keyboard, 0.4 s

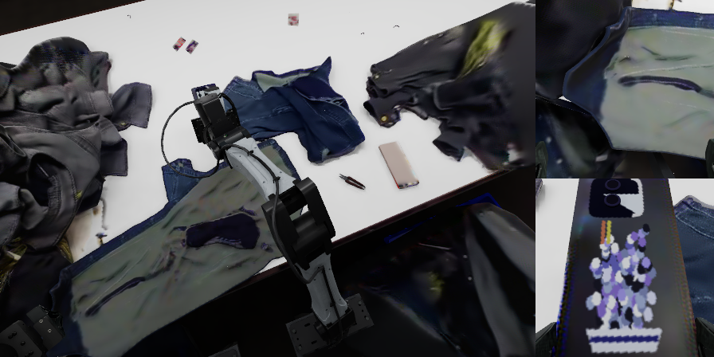R -155 676 508, -29 60 74, 94 2 35, 77. L -421 576 -38, -26 91 32, 76 -1 65, 98. Camera 826, 0 90 43, 100 0 0

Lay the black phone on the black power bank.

R> d44 r13 s11 x41
